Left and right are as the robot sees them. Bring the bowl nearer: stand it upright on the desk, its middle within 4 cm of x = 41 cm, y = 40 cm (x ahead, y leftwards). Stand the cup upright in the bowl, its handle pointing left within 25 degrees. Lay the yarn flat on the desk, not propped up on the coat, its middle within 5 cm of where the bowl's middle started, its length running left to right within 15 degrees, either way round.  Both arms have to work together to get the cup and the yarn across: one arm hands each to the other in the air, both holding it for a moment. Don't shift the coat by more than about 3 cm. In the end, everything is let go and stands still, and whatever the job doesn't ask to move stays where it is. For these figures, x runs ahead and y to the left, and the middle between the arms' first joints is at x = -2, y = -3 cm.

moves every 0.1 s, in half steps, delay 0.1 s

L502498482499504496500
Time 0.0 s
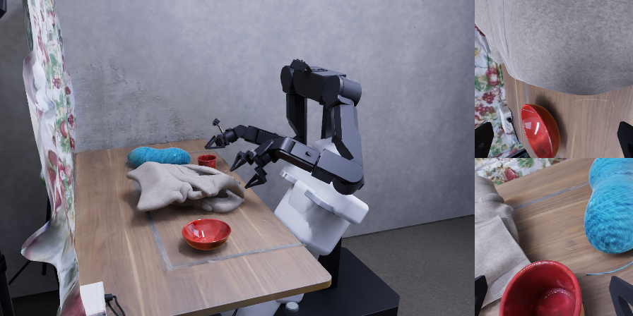C520 R466672744413537469480531593099e576684781 L502669639424561477557579522098e604652611

L504496463499508491500
L508486412497514484500
L509476370497518478500
L512474339491514476500
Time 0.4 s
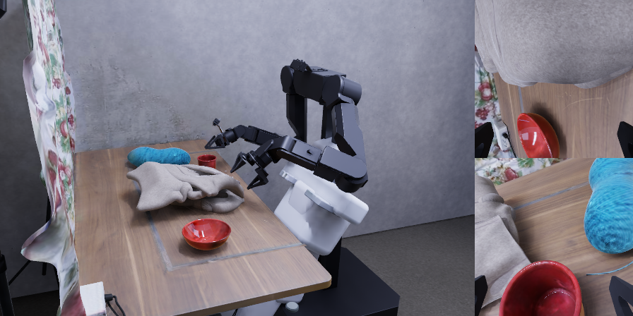C520 R466672744413537469480531593099e576684781 L504668630428569490568572514098e606642604

L510478345494514475500
L505492351495516473493
L501506358497518471493
L495522356497516471472
